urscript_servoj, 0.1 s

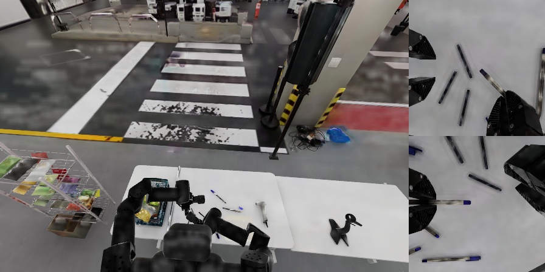R joints -36 -25 70 -106 -65 75 -59, 376 -54 79, 54 -2 -84, 70 -54 47, 8. L joints -85 20 -109 -91 59 66 -15, 415 81 105, 2 -1 -100, -99 -14 -1, 27. Camera -56 -59 1377, 70 3 -72, 5 -100 1
servoj([-0.6360, -0.4397, 1.2136, -1.8478, -1.1319, 1.3035, -1.0258]) # right
rq_move(235) # right
servoj([-1.4762, 0.3539, -1.9067, -1.5821, 1.0349, 1.1461, -0.2683]) # left
rq_move(183) # left

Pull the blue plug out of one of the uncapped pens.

servoj([-0.7001, -0.4811, 1.3622, -1.9100, -1.0389, 1.2750, -1.0055]) # right
rq_move(255) # right
servoj([-1.5126, 0.3414, -1.9860, -1.6505, 0.9637, 1.0957, -0.3381]) # left
rq_move(187) # left
